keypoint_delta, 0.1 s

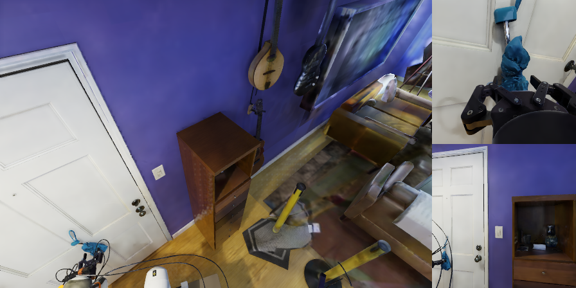R -853 1470 386, -32 7 95, 93 -19 32, 86. Camera 856, 0 72 69, 100 0 0

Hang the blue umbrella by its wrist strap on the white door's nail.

R510498472505498502496500499
